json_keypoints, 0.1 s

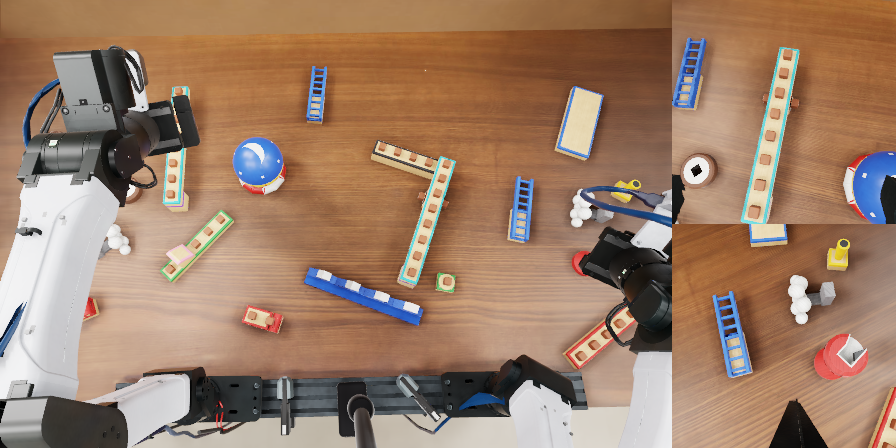R 205 -366 211, 53 -30 -79, -47 -88 2, 0. L 398 294 233, 64 16 -75, 21 -98 -3, 92. Camera 61 29 780, 30 -1 -95, -2 -100 0
{"right": {"points": [140.5, -329.7, 305.7, 209.4, -357.0, 210.8, 200.0, -374.7, 211.1]}, "left": {"points": [321.5, 274.9, 323.0, 409.9, 239.3, 230.9, 386.1, 349.1, 234.3]}}

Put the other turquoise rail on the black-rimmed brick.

{"right": {"points": [141.9, -331.4, 290.8, 206.6, -355.3, 192.1, 197.3, -372.9, 192.3]}, "left": {"points": [354.7, 285.4, 315.9, 433.1, 263.7, 219.9, 420.5, 338.2, 222.6]}}
